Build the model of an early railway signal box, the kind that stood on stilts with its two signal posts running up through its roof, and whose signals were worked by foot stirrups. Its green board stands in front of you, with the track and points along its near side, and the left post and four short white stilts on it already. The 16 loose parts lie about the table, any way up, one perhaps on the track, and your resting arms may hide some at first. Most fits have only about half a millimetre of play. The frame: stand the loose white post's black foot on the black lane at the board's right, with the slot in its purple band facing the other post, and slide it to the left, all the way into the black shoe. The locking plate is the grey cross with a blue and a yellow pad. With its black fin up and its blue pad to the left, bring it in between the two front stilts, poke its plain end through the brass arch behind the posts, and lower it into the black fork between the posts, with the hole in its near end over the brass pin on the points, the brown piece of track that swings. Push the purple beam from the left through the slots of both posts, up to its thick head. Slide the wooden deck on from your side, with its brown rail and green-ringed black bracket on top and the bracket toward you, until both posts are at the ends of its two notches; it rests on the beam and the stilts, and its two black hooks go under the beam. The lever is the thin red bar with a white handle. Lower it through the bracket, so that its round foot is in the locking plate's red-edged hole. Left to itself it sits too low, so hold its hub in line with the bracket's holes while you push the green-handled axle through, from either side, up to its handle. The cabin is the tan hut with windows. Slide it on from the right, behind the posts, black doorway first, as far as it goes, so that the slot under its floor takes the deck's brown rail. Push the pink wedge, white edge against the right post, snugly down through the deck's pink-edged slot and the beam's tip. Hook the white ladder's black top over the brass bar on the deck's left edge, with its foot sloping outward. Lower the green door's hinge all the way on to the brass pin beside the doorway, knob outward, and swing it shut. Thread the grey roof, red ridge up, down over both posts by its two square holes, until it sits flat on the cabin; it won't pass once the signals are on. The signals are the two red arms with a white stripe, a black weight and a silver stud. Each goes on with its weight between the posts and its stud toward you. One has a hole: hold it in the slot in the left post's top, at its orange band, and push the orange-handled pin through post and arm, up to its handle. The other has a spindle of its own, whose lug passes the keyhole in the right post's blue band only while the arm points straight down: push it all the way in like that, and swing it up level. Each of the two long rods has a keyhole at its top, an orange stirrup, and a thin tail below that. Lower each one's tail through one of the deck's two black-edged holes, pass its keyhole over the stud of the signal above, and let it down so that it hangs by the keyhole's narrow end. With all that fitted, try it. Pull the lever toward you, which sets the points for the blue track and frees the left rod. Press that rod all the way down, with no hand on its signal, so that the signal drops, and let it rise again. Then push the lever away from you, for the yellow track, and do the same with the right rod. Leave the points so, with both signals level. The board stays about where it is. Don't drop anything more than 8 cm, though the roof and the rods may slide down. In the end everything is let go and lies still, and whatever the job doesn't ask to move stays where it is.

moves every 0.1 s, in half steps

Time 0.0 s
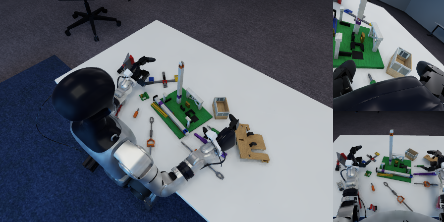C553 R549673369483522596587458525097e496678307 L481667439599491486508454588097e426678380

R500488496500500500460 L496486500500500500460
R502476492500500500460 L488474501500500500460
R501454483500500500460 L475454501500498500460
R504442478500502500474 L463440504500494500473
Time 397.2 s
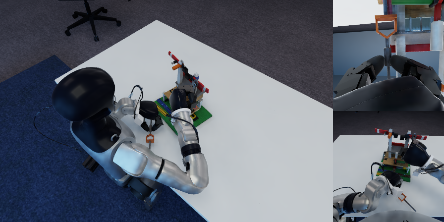C553 R525650385576527559440494580009e519651303 L483683368497596472600503498010e425669392

hold
hold
hold
hold
hold
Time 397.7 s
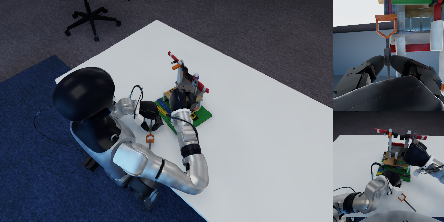C553 R524650385576527559440493580009e519651303 L483683368497596472600503498010e425669392

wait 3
R500504500
R500508500
R500510500
R499512502
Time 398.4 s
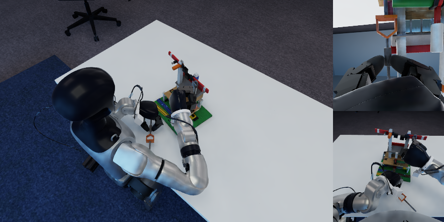C553 R524651385576528559440493580009e519652303 L483683368497596472600503498010e425669392

R499514502
R499514502
R499510502
R499508502
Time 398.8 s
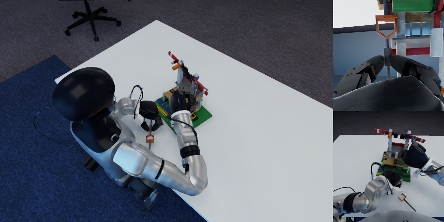C553 R524652385576527559440493580009e518652303 L483683368497596472600503498010e425669392

R499506502
R499506502
R499506502
R499504502
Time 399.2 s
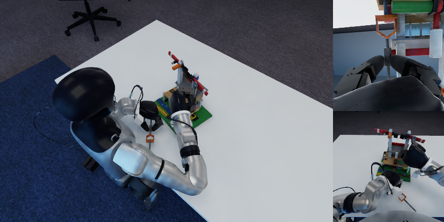C553 R524653385576527559440493580008e518653303 L483683368497596472600503498010e425669392

hold
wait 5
R500500500500500500519
R500500500500500500519
R500500500500500500512
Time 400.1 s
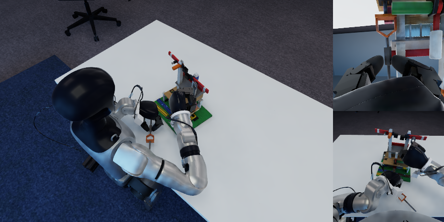C553 R524653385576528559440493580013e518653303 L483683368497596472600503498010e425669392

R500500500501500498510
R500500500500500500508
R500500500500500500506
R500500500500500500505
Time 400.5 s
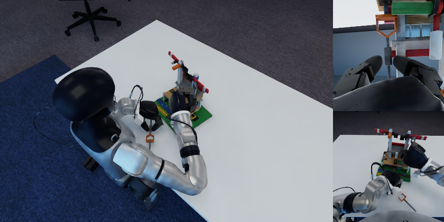C553 R524653385576527559440494580018e518653303 L483683368497596472600503498010e425669392

R500500500500500500505
R500500500500500500505
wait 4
R489496490500500500506 L512488526512504488494
R477492483500500500506 L525478550522508477494
R461484470499498502506 L531470561529510472494
R454480462499496502505 L532466558531512468494
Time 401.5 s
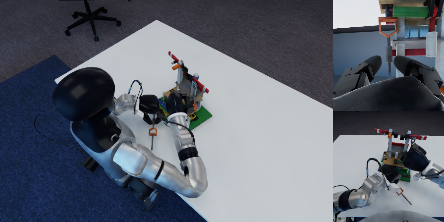C553 R520652381576528559440495580019e518651300 L487680376509599486599490493010e422666395

R463490460492484507505 L528464553533512469494
R477502465485472513500 L525462550533510469494
R489510468479466517500 L521458543534510470494
R488516470478464518500 L519458540536510471494
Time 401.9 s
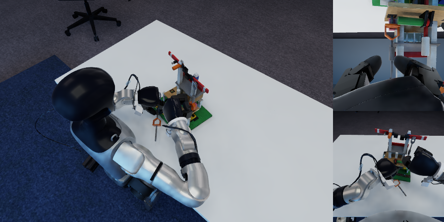C553 R517653375564539566429499570020e517642292 L490673384526597504596476483010e418662397

R488518470478464518500 L517456539538510472494e483486507
R492518470475464519500 L514454540540510472494e484486506
R496512480484478515500 L512452539542510473494
R500506491492490507500 L508452539542508476494
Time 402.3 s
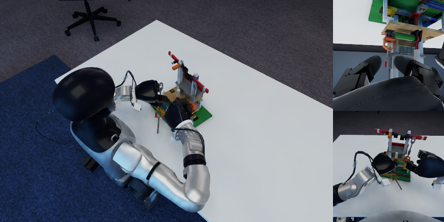C553 R515656371548552571417500556020e515635289 L492666390541588524589467470010e415659399

L509452537542510476494
L509450537542510476494
L511450536543510479494
L513448533544510481494
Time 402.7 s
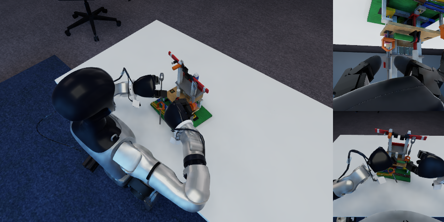C553 R515656370547552571417499555020e515635289 L493659395553574541582465455010e412654401

L513446533544510483494
L512444530544510483494
L510442529544510483494
L510442529545510484494
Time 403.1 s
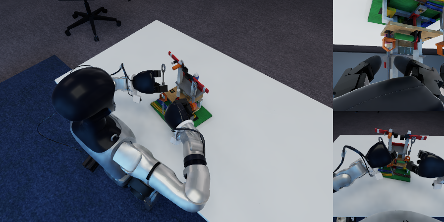C553 R515656370547552571417499555020e515635288 L495650398563556553575472441010e413649403

L511446532544510486494
L513448533544510486494
L513454533544510486494
L514458536544508488494
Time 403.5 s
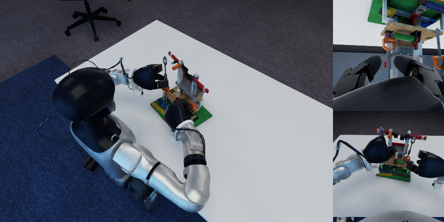C553 R515656370547552571417499555020e515635288 L498644402572536560568484429010e414645404

L509470527528504491494
L509480527525504494494
L512486526525506494494
L516484527527506495494
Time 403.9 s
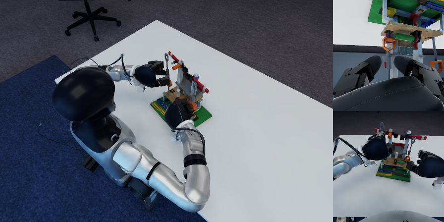C553 R515656370547552571417499555020e515635288 L499642405575523561564494423010e415644405

L510488520518502495494
L507492517512500497494
L508494515511500496494
L509496518511500496494
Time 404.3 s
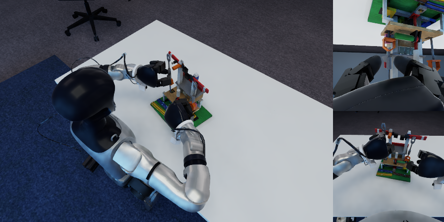C553 R515656370547552571417499555020e515635288 L501643407577519561562500422010e417644405

L509496518511500496494
L508492515508500497494
L506488512506500496494
L502486510
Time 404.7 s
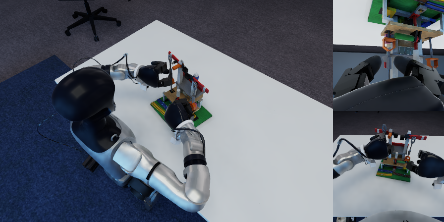C553 R515656370547552571417499555020e515635288 L502644408577516561562504421010e418645405

L501486507
L502484505
L502484505
L502486505
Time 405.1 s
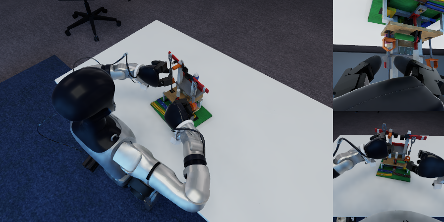C553 R515656370547552571417499555020e515635288 L502644408577515562562504421010e418644405

L500490504
L499492502
L499496502
hold
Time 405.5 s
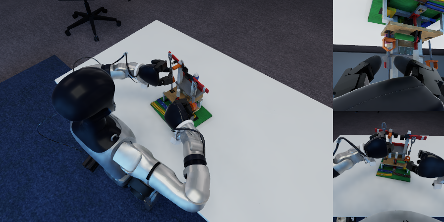C553 R515656370547552571417499555020e515635288 L502643409577514562562504422010e418644405

hold
hold
hold
L500502500497498501494
L500504500494498499494
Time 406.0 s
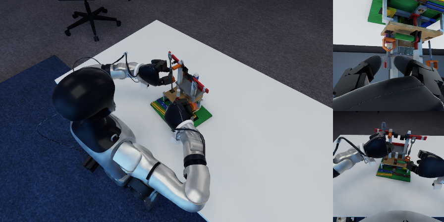C553 R515656370547552571417499555020e515635288 L502643409577515562562503422010e418644405

hold
hold
L501508498
L501514498
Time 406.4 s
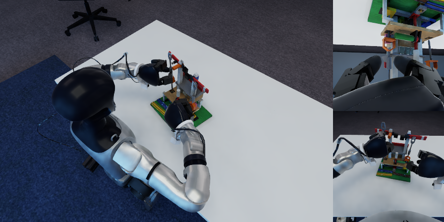C553 R515656370547552571417499555020e515635288 L502643409577515562562501422010e418645405

L501518498
L502522501
L502524501501500503494
L502524501
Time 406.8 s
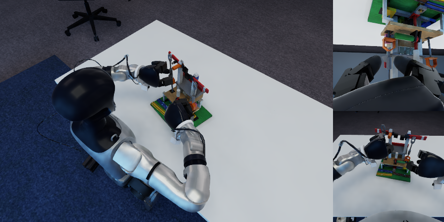C553 R515656370547552571417499555020e515635288 L503645409577516562563500422010e418646405

L502526501
L503528499502500505494
L503524499
L503522499
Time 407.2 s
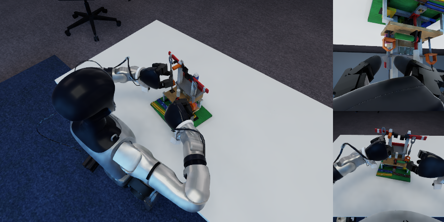C553 R515656370547552571417499555020e515635288 L503648409576517562563501422010e419647404

L503524499
L501522498
L501520498
L501520498
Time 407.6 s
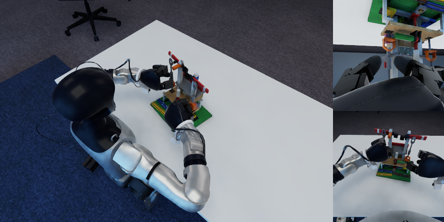C553 R515656370547552571417499555020e515635288 L503651410576517562563501422010e419648404

L501516498e502494501
L501512498e501492503
L501510498
L500508500
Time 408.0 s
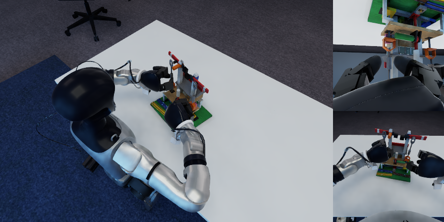C553 R515656370547552571417499555020e515635288 L503652409576517562563502422010e419648404

L498504499
hold
hold
hold
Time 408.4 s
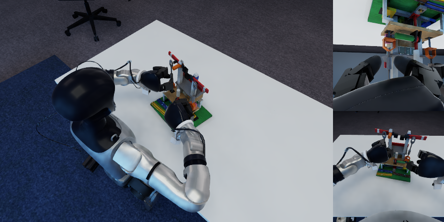C553 R515656370547552571417499555020e515635288 L503652409576517562563502422010e419648404

hold
L500500500500500500494
L504500502497500501494
L505500504496500505494
L506500505495500506494
L506502505495500506494
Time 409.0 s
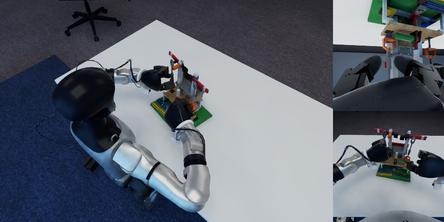C553 R515656370547552571417499555020e515635288 L504652410576520562563502422010e420647405

L505502504496500505494
L503502504
hold
hold
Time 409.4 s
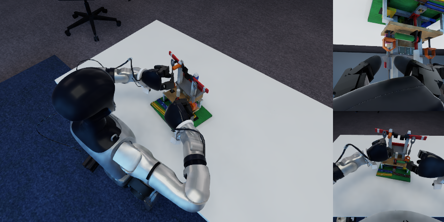C553 R515656370547552571417499555020e515635288 L504652410576522561562502422010e420646405

hold
L504500502
L505500503498500504494
L504500502
hold
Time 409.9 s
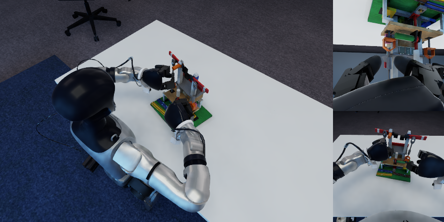C553 R515656370547552571417499555020e515635288 L505652410576523561562502422010e421646405

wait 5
L498500499499500497494
L498502499
L500504500
L500508500
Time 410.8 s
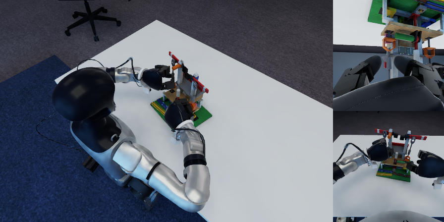C553 R515656370547552571417499555020e515635288 L505653410576523561562501422010e421647405

L500510500
L497514501
L498516499
L498514499
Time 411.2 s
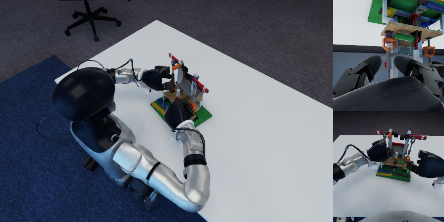C553 R515656370547552571417499555020e515635288 L505653410576523561562500422010e421647405

L500510500
L498510499
L498510499
L498510499
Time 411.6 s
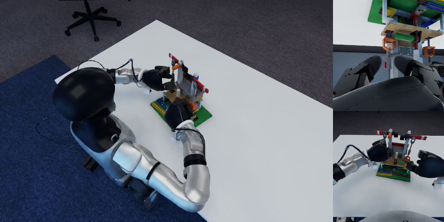C553 R515656370547552571417499555020e515635288 L505654410576522560562500422010e421648405

L498510499
L498508499
hold
hold
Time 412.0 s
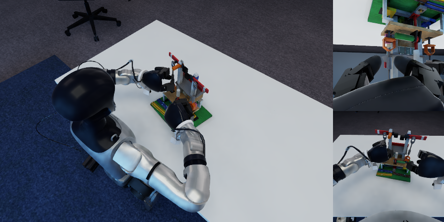C553 R515656370547552571417499555020e515635288 L504655410576523561562501422010e421648405

hold
L500498500502500501518
L500498500500500500518
L500498500500500500514
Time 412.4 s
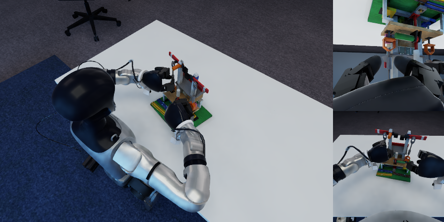C553 R515656370547552571417499555020e515635288 L504655411576523561563501422014e421648405

L501498498500500500509
L501498498500500500507
L500498500500500500506
L500498500500500500506
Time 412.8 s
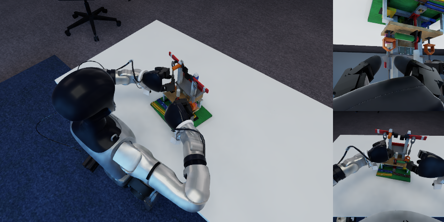C553 R515656370547552571417499555020e515635288 L504655410575523561563501422017e421648405

L500498500501500498505
L500498500501500498505
L500498500501500498505
L500498500500500500505
L500500500500500500505
R500500500500500500506 L488496492498500499507
R498500499500500500506 L476492484496500498507
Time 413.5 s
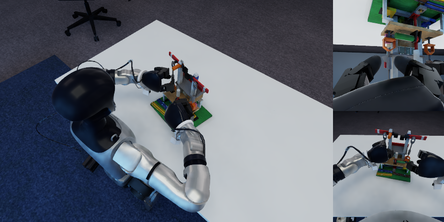C553 R515656370547552571417499555021e515635288 L503655410576523561563502422018e420648404

R498500499500500500505 L466486479482498496506
R500500500500500500505 L465482477470496493505
R503500499502502501505 L472484484459494489505
R502500501500502500505 L481486493455492487505
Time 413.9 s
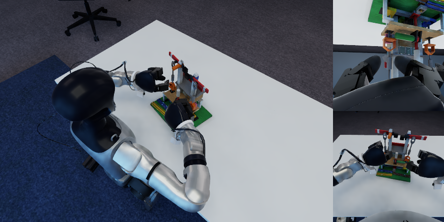C553 R515656370547552571417499556022e515635288 L498652407575530559564486425019e414648403

L488488501453490487505
L489490504455490487505
L491492505455492487505
L494494504452492488505
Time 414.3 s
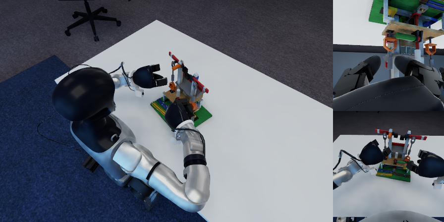C553 R516656370548552571417500556022e515635288 L496650408574540554567463435019e412650402

L496494505452492488505
L496496505452492488505
L496496505452494488505
L496498505452494488505
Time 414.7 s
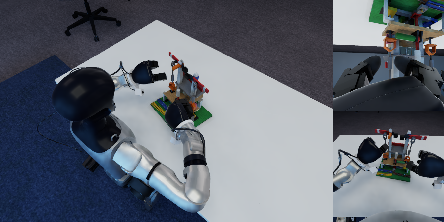C553 R516656370548552571417500556022e515635288 L495649409575548545566443452020e411652401

L497498505452494490500
L497498505452496490500
L497498505452496490500
L497500505452496490500
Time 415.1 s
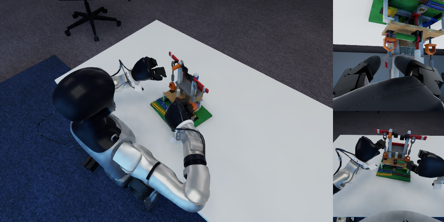C553 R516656370548552571417500556022e515635289 L494648411577555533563428472020e411655400

L499500506452496488500
L499502506452496488500
L502502505453496491500
L502502505453498491500
